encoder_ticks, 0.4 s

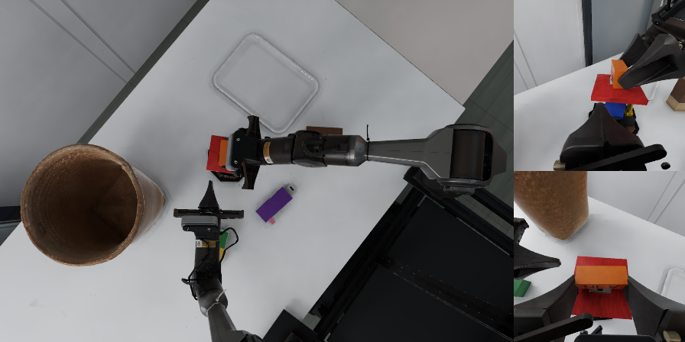R joints 37 111 -79 9 14 -8, 449 9 150, 60 42 -68, 57 -82 -1, 60. L joints -7 119 -50 53 -64 -24, 437 96 127, 61 -77 -18, -79 -62 -1, 0. Camera 335 44 938, 5 -6 -100, -77 -64 0
2473,3315,1153,2145,2206,1952,60,1963,3406,1476,2646,1316,1772,0

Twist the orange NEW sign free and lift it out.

2399,3335,1129,2644,2314,1300,19,1945,3419,1452,2629,1328,1771,0
